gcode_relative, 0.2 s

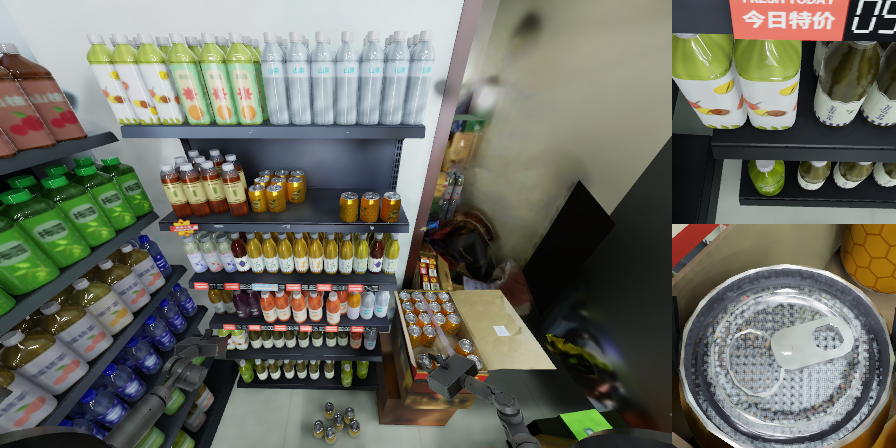R 515 -356 -526, 67 42 -61, 52 -85 -2, 57. L 628 541 -545, 73 1 -68, 1 -100 0, 96. Base. Camera 55 0 450, 83 1 -56, 0 -100 -1

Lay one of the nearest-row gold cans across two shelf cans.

T1 G91 G1 X0.5 Y-0.7 Z11.7 A-0.2 B0.0 C0.1 S15.9
